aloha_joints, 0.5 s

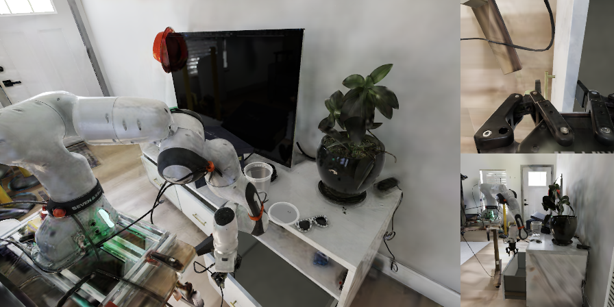R joints -60 92 15 -82 112 200 -64, 196 -311 270, -8 3 -100, 95 -32 -8, 51. Camera -203 -629 1168, 73 45 -52, 48 -88 -9
[-1.049, 1.613, 0.264, -1.438, 1.953, 3.494, -1.121, 0.58]

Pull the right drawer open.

[-1.068, 1.663, 0.269, -1.401, 1.995, 3.577, -1.186, 0.57]
